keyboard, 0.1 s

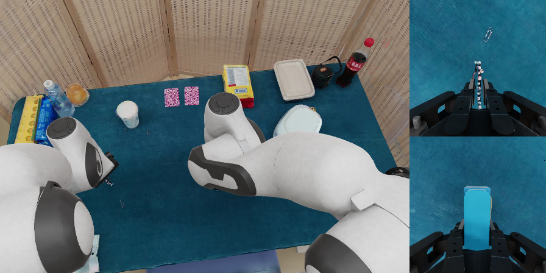R 39 922 397, 0 100 0, -86 0 -50, 29. L -336 983 368, 1 100 0, -63 1 -78, 11. Camera 1072, 0 89 46, 100 1 0

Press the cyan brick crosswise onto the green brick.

R> f3 x29 L> x11
